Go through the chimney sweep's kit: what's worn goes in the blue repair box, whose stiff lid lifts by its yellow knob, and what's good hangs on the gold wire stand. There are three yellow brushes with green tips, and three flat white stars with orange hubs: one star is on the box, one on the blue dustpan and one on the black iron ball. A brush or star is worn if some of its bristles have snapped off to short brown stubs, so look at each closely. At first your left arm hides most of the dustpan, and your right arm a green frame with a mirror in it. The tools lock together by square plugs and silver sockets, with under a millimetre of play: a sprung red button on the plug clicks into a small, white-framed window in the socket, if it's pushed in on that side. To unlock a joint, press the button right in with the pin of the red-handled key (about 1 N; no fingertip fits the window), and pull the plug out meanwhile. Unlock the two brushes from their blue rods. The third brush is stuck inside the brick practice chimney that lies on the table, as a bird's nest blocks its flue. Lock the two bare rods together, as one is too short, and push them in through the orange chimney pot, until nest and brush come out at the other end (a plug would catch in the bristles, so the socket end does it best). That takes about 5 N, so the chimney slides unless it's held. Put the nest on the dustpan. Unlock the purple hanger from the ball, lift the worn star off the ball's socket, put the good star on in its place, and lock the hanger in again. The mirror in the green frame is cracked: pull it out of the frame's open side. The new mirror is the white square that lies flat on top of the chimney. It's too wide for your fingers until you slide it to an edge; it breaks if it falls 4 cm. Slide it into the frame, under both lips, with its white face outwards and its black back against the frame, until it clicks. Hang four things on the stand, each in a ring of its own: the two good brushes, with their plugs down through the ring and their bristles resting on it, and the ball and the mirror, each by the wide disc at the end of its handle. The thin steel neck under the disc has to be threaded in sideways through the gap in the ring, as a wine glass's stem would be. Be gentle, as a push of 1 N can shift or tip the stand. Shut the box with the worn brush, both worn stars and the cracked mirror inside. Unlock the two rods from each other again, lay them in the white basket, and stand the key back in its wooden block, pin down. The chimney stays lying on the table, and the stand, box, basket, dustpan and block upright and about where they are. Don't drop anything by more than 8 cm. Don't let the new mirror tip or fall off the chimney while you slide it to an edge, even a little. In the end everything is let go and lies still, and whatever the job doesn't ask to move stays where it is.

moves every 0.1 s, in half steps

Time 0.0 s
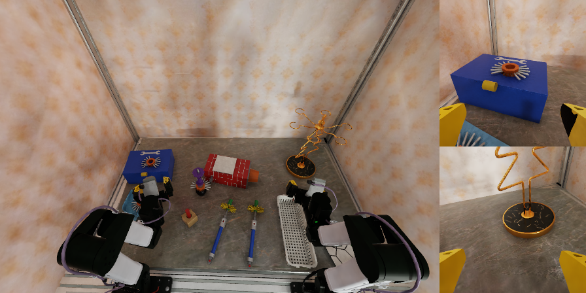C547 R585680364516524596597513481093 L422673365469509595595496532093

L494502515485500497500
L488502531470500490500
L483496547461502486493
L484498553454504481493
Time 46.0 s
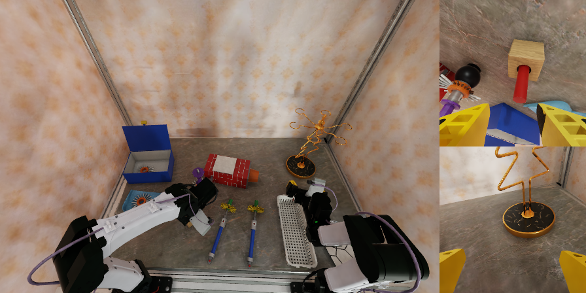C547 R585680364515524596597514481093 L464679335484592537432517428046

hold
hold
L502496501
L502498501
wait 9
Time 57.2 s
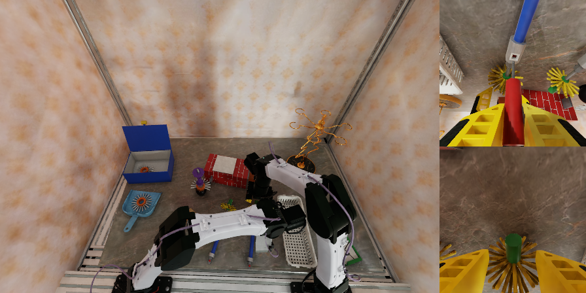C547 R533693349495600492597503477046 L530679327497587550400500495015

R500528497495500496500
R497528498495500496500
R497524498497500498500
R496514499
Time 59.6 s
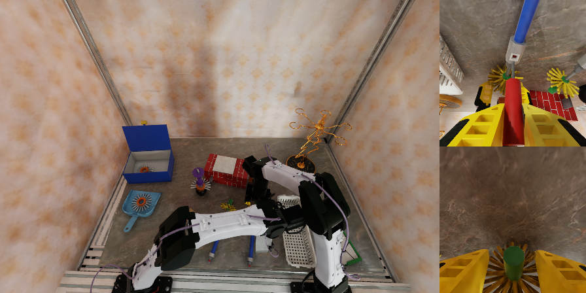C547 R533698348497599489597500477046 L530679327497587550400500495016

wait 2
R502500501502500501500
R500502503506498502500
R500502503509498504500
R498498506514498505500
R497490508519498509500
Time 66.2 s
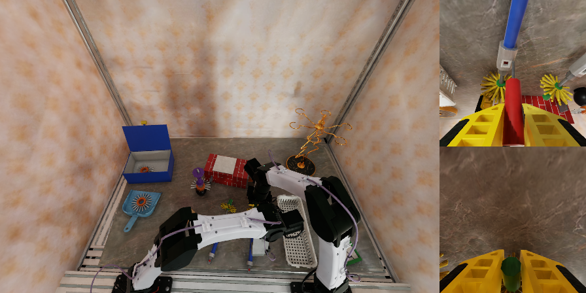C547 R533699348493600499598507479016 L527682325493587549400494495016

L514484498503498490490
L513486499503498490490
L511486498503500492490
L510488500503500492490
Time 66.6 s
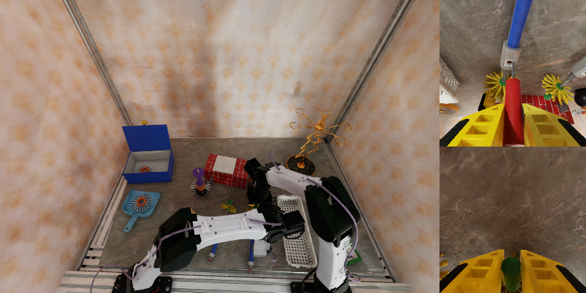C547 R533699348493600499598507479016 L529682324495587549400498495016

L505490504
L495494506
L491498506
L491502506
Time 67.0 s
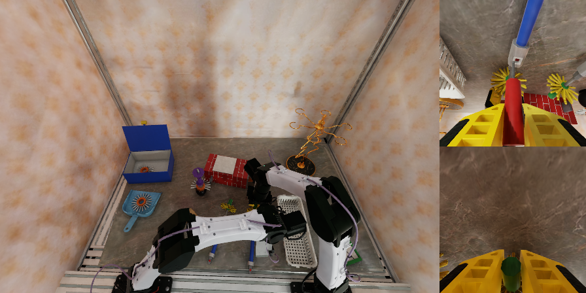C547 R533699348493600499598507479016 L530681324498587550400500495016

L492502504
L493502502
L493502502
L493500502
L493500502
L494500501
L494500501
L496500502
L496498502
L496498502
L495500504
L495500504
L495500504
L496500502
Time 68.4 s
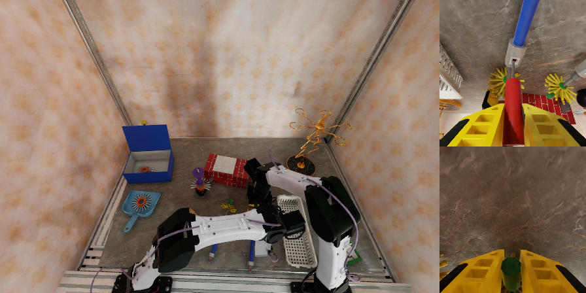C547 R533699348493600499598507479016 L529681324497587550400500494015

hold
hold
hold
hold
hold
hold
hold
L503500500
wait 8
L501504498499500502490
L501508498
L501514498498500503490
L503518500
L503522500498500506490
L501526498498500506490
L501530498497500508490
L503534500497500508490
L501538498496500509490
L501542498497500510490
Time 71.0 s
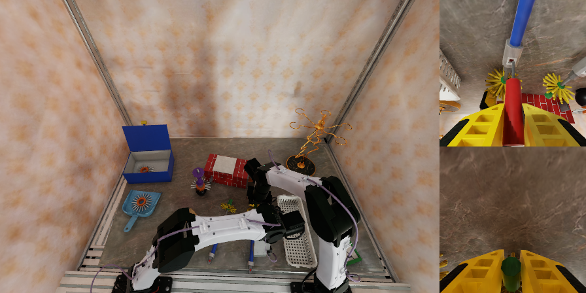C547 R533699348493600499598507479016 L528681324496587550400498495015

L501546498497500510490
L501548498497500510490
L501548498497500510490
L501552498496500512490
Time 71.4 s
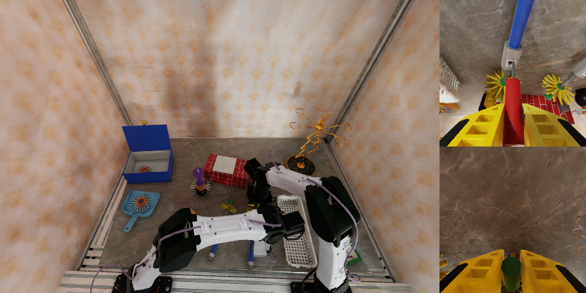C547 R533699348493600499598507479015 L528682324495586550400497495015

L501556498496500512490
L500500500500500500490
L500500500
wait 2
L498506499499500502490
L498512499
L498516499499500504490
L498520499
L498524499498500506490
L496528499498500506490
L496532499497500508490
L496538499497500510490
L496542499497500510490
L496546499496500512490
L494550498496500512490
L494554498495500514490
L494558498497500515490
L494562498495500516490
L500500500500500500490
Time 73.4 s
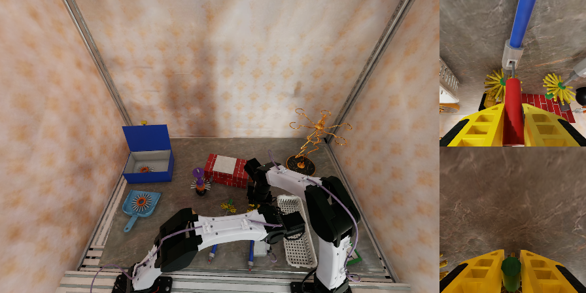C547 R533699348493600499598507479015 L529683325494586551400496495015

L500500500
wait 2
R500502503
R501500508
R501500508
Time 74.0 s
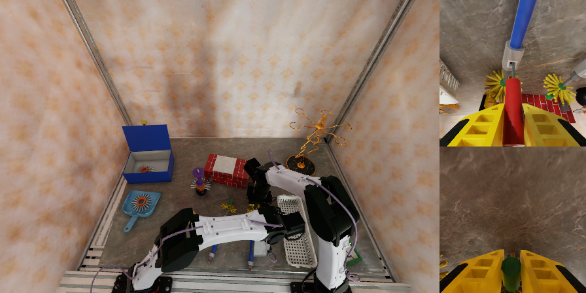C547 R533699349493600498598506479015 L529683325494586551400496495015

R502500514
R503498520
R503498520
R504496525
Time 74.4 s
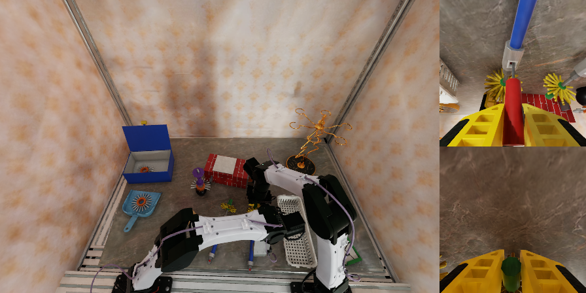C547 R533699349494600496598505479015 L529683325494586551400496495015

R506496529505502504490
R508494530508502503490
R508494536509502504490
R509492541510502503490 L500502497
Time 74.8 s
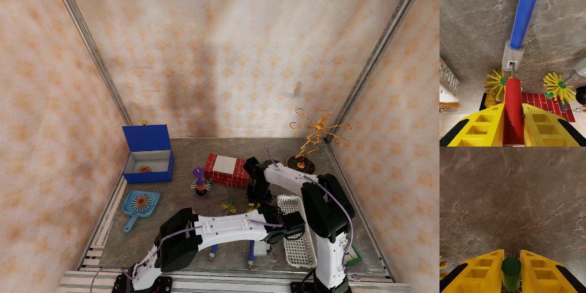C547 R533699349494600494598505479015 L529682325494585552400496495015

R509492541510502503490 L500504497
R510490547513502502490 L500504497
R511490553516502502490 L501506496
R511488553516500502490 L501506496
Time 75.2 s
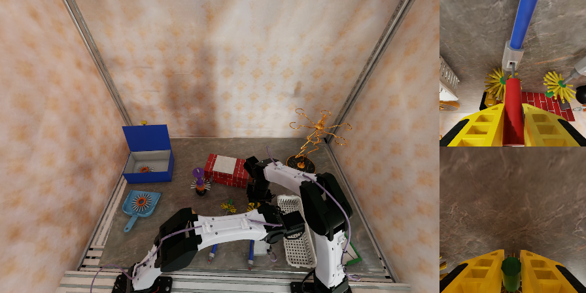C547 R533699349494599491598504479015 L529682325494585552400497494015

R511488550516502502490 L499506494
R500500500500500500490 L499506494
L498506496
L498506496
L498506496
R498496499509502501490 L498506496
R496494495518502503490 L498506496
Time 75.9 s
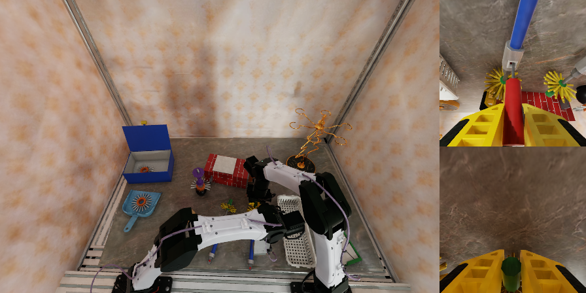C547 R533699349493599491598505479015 L529682326495585552400497494015

R496494495520502503490 L497506498
R498496496518502503490 L497504498
R499496502512502501490
R498498503509502501490
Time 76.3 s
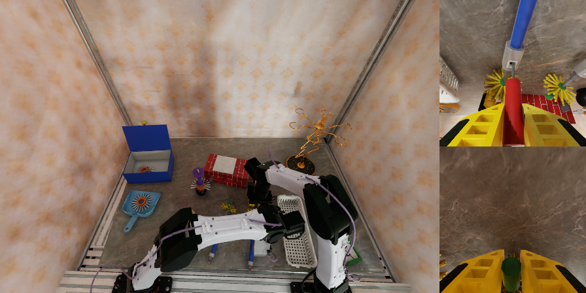C547 R533699348493600496598506479015 L529682325495586550400497495015

R498498503509502501490 L498500503
R498498503509502501490
R498498503509502501490
R498498503509502501490
R498498503509502501490
R498498503509502501490 L499494502503500500490
R498498503509502501490 L499486502502500497490
R498498503509502501490 L499478504
R498498503509502501490 L499470504505500494490
R498498503509502501490 L500470503505500494490
R498498503509502501490 L499470502505500494490
R498498503509502501490 L500470503505500494490
R498498503509502501490 L499470504505500494490
R498498503509502501490 L499470504505500494490
R498498503509502501490 L499472504505500494490
R498498503509502501490 L500472503505500494490
R498498503509502501490 L504480505505500494490
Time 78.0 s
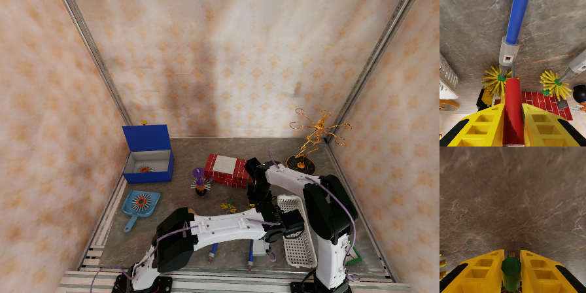C547 R533699348493600496598506479015 L527679324495586550400497495015

R498498503509502501490 L508490506505500494490
R498498503509502501490 L510500507
R498498503509502501490 L511502505
R498498503509502501490 L509504504
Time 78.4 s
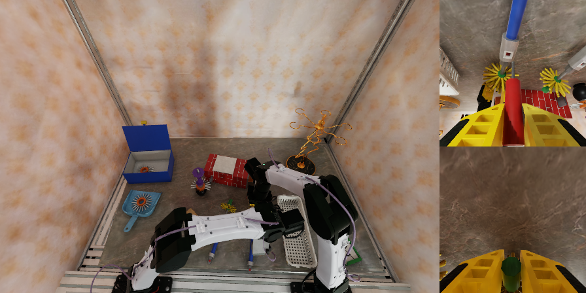C547 R533699348493600496598506479015 L527678325496586551400498495015

R498498503509502501490 L509504504
R498498503509502501490 L509504504
R498498503509502501490 L508502503
R498498503509502501490 L504502501
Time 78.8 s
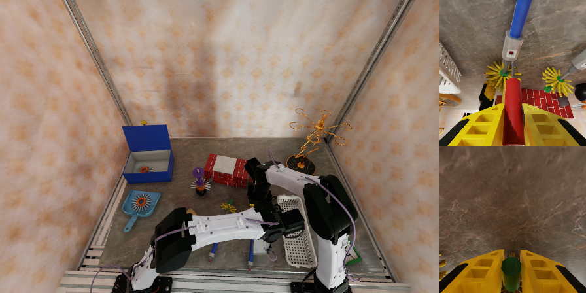C547 R533699348493600496598506479015 L528678325497585552400500495015

R498498503509502501490 L503502500
R498498503509502501490
R498498503509502501490
R498498503509502501490
R498498503509502501490
R498498503509502501490
R498498503509502501490
R498498503509502501490
R498498503509502501490
R498496503509502501490 L501508498
R498498503509502501490 L502514497
R498498503509502501490 L504520495
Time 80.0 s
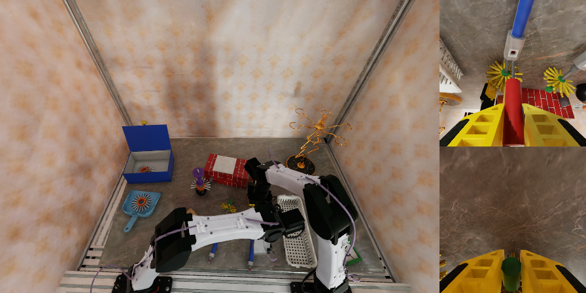C547 R533699348493600496598506479015 L529678325497585552400500495015

R498498503509502501490 L504520495
R498498503509502501490 L502516494
R498498503509502501490 L504514495
R498498503509502501490 L501514496
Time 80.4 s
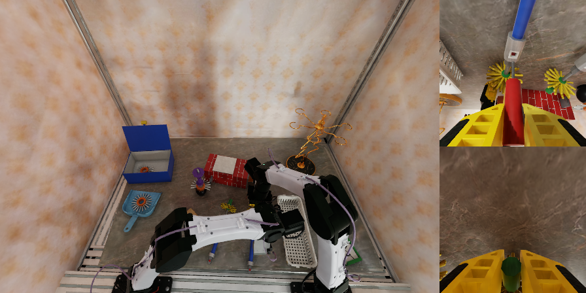C547 R533699348493600496598506479015 L529679325498585552400501495015

R498498503509502501490 L501514496
R498498503509502501490 L501514496
R498498503509502501490 L501512496
R498498503509502501490 L502510497
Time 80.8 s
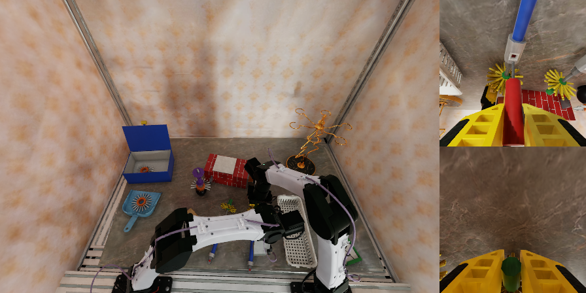C547 R533699348493600496598506479015 L529680325498585552400500495015

R498498503509502501490 L501510498
R498498503509502501490 L500508500
R498498503509502501490 L500508500
R498498503509502501490 L500508500
R498496503509502501490 L500504500
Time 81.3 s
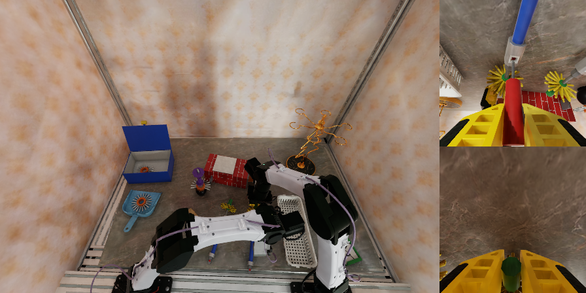C547 R533699348493600496598506479015 L529681325497585552400500495015

R498498503509502501490
R498498503509502501490
R498498503509502501490
R498498503509502501490 L500502500
R498498503509502501490 L500508500499500502490
R498498503509502501490 L498512499
R498498503509502501490 L497516500498500503490
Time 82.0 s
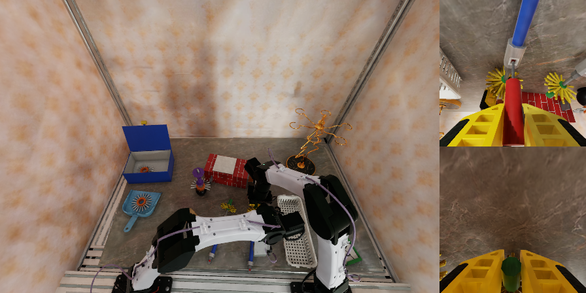C547 R533699348493600496598506479015 L529682325497585552400499495015

R498498503509502501490 L497516500498500506490
R498498503509502501490 L497518500
R498498503509502501490 L497518500
R498498503509502501490 L498514499496500505490
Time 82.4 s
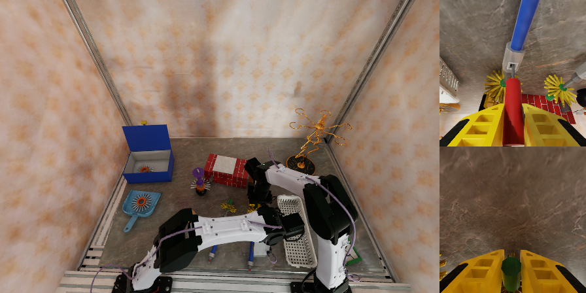C547 R533699348493600496598506479015 L529683325495585552400498495015

R498498503509502501490 L497520500496500505490
R498498503509502501490 L500500500500500500490
R498498503509502501490
R498498503509502501490
R498498503509502501490
R499496509509502501490
R501496516509502501490
R501496516509502501490
R502494521509502501490
R501494526509502501490
R501494526509502501490
R502492531509502501490
R503492537509502501490
R503492537510502503490
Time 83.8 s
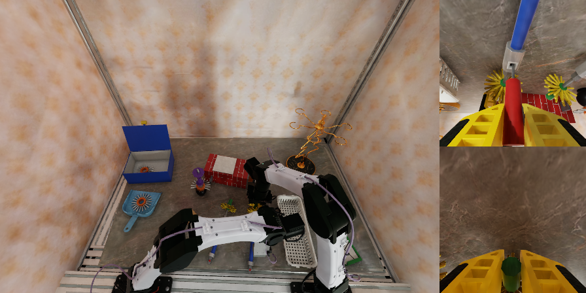C547 R533699349494600495598505479015 L529683325495585553400498495015

R505490541510502503490
R505490544512502504490
R504490542512502504490
R504488542512500504490
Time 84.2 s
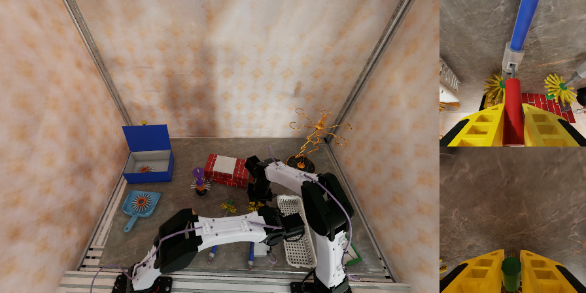C547 R534699351494600494598505479015 L529683325495585553400498495015

R503488544512500504490
R502488541512500504490
R501488536512502504490
R499488529512502504490
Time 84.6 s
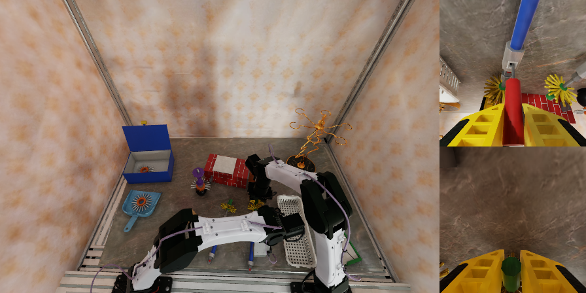C547 R534699353494600495598505479015 L529683325495585552400498495015

R499488529512502504490
R500488527512502504490
R499488529512502504490
R498488526512500504490
R495488524510500503490
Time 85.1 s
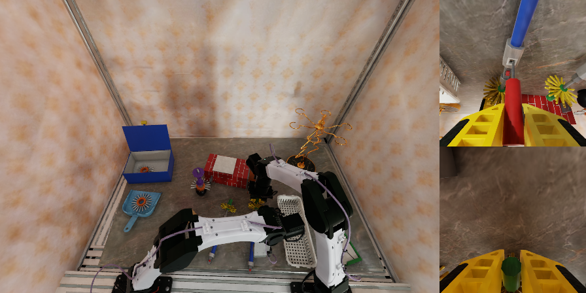C547 R535699354494600497598505478015 L529683324496585552400498495015

R493490517508500503490
R492490511505500504490
R494494501
R496496495
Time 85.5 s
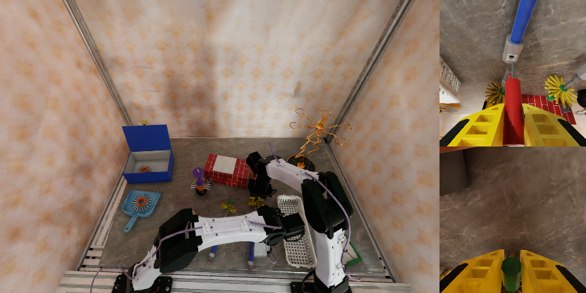C547 R535698357493600500597507479015 L529683324496585552400498495015

R496496495
R496496495
R496496495
R498496496
R498496496
R498496496
R499498494
R499498494
R499498494
R501498496
R501498496
R501498496
R501498496
R501498496
R501466496 L465478507500498500490
R500432497 L433456510500496500490
R507408500504500501490 L411448514500494497490
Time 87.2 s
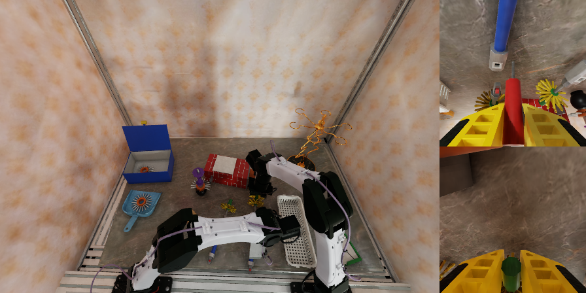C547 R534694357493600499597507479015 L523686324490586550400492494015

R516400499508500499490 L409426523501490488490
R525404493510498497490 L418426524502490484490
R536408499514498495490 L423442521501492486490
R545410503518498493490 L425456517499494487490
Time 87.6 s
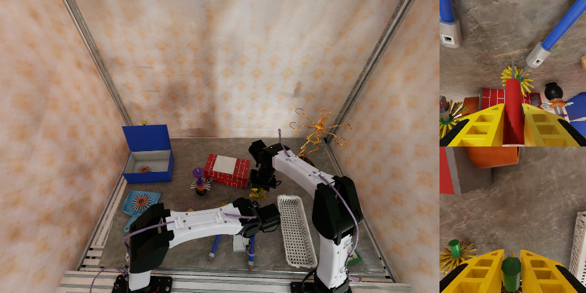C547 R535680357491600504597510480015 L507679328487586550401493486015

R552412506521498491490 L431460517499494487490
R558410512525498489490 L458478514501498486490
R563408516528498488490 L484496508502500484490
R563412519531498488490 L501514506502504484490
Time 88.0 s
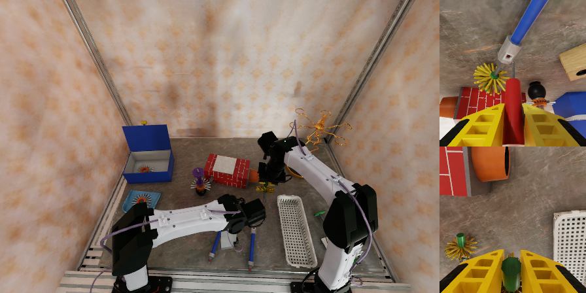C547 R542667358492599514598511481015 L497680329484586548402491483015

R566414518532498486490 L511506505502504484490
R566414521535498486490 L517490507503504482490
R567414524535498486490 L521478508504502481490
R567412527538498485490 L520478507504502481490
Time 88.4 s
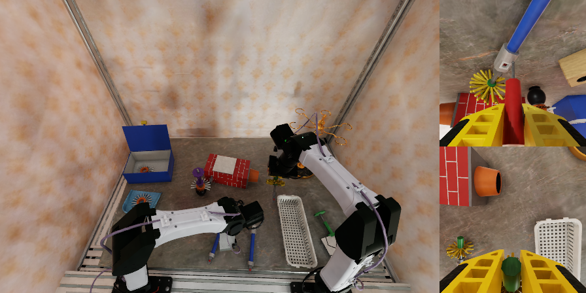C547 R550655360495596527598510483015 L496682329484586548402491483015

R567410527538498485490 L520478507503502482490
R564410527538498485490 L517478507503502482490
R565408530541498485490 L514480505503502485490
R565406530541498485490 L506484502501502491490
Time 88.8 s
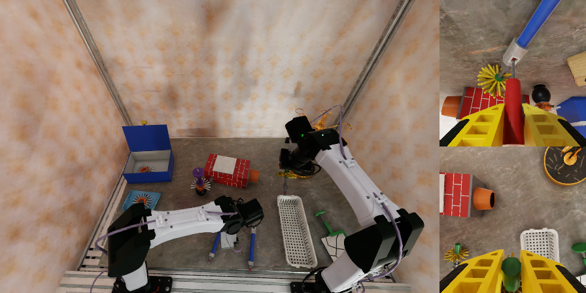C547 R559644361498592540598509485015 L499680330490586550401498484015

R566406531542498486490 L503492500
R566400536544498487490
R564398537547498487490
R559396541547498487490
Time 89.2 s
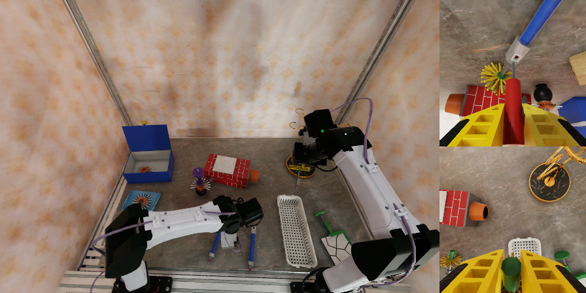C547 R568634362501586550599507487015 L499679330492586550401499485015

R557392544549498487490
R557386547553498489490
R557384547553498489490
R557382547555496488490
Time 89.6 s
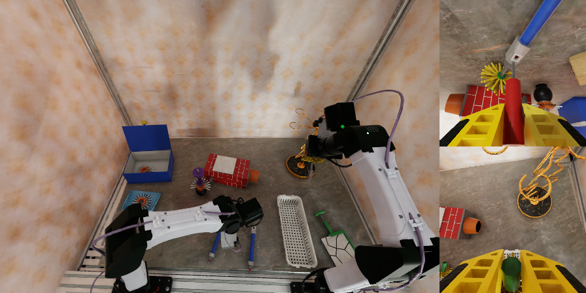C547 R577624364505579561599504487015 L499679330492586550401499485015

R552382548557494490490
R546390546554494490490
R534400542549494491490
R529408541548494493490
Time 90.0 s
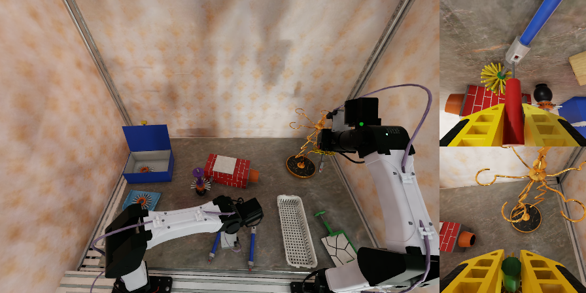C547 R585616367506571571599503488015 L499679330492586550401499485015

R528414540546494491490
R527418537545496493490
R526424536543496492490
R522432534540496492490
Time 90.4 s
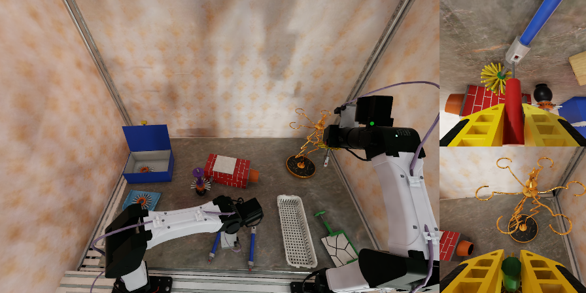C547 R588611368506563577599503490015 L499679330492586550401499485015

R521440533538496493490
R519446531535496493490
R519446531535498493490
R518446530535498493490
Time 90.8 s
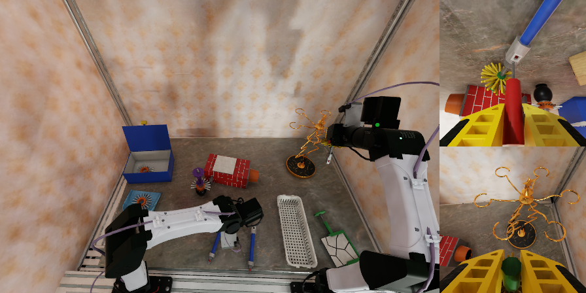C547 R591609369506560580600503491015 L499679330492586550401499485015

R514446528532498494490
R510448527529498494490
R508450526528498493490
R507452525526500494490
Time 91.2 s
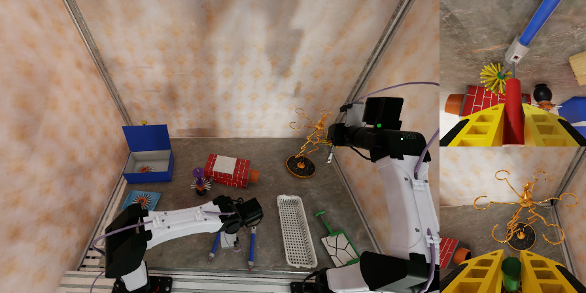C547 R591609369505558581600503491015 L499679330491587549401499485015

R508452526526500494490
R510452524526500494490
R508454523526500494490
R506460519524500495490
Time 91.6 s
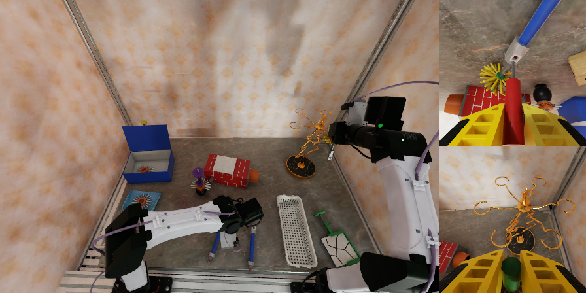C547 R592607371506554584600502491015 L499679329491587549401499485015

R504466518518500496490
R504472515514500498490
R503480512510500497490
R501488508506500499490
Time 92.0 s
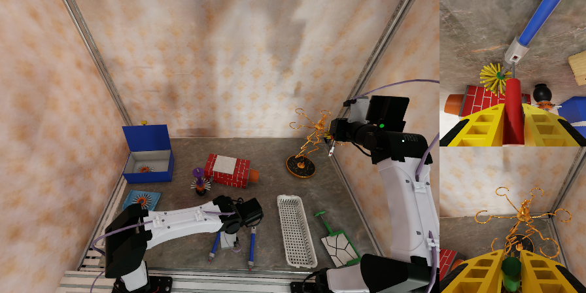C547 R592603372506549587600501492015 L499679329491587549401499485015

R501494506
hold
hold
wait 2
R499472529510510500490
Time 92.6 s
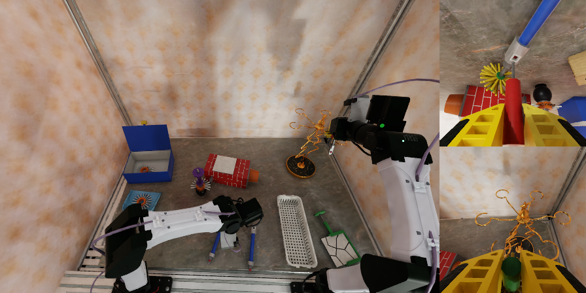C547 R592602373507548588600501492015 L499679329491587549401499485015

R498442558523522499490
R498434580532532501490
R500446592536538502490
R510466591536544502490
